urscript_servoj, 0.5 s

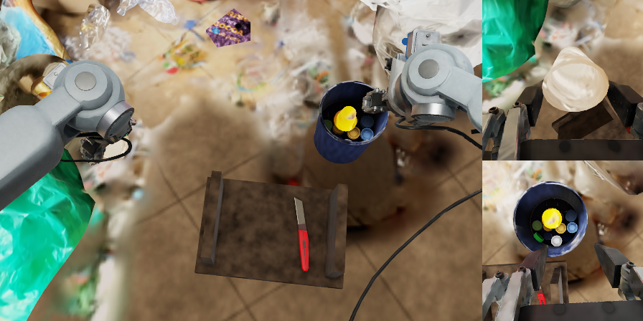R joints 16 48 -71 90 141 -27 57, 547 -184 272, 26 0 -97, -4 -100 -1, 57. L joints 18 -28 30 -104 -147 -4 -84, 428 334 275, 11 15 -98, 81 -58 0, 67. Camera 108 58 1192, 32 3 -95, 9 -100 0
servoj([0.2739, 0.8326, -1.2373, 1.5741, 2.4572, -0.4795, 0.9881]) # right
rq_move(112) # right
servoj([0.3121, -0.4948, 0.5261, -1.8180, -2.5649, -0.0707, -1.4604]) # left
rq_move(88) # left

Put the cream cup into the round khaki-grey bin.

servoj([0.3104, 0.8385, -1.2878, 1.5734, 2.4745, -0.4618, 0.9654]) # right
rq_move(111) # right
servoj([0.2492, -0.4268, 0.5644, -1.5556, -2.3811, 0.3411, -1.2563]) # left
rq_move(94) # left
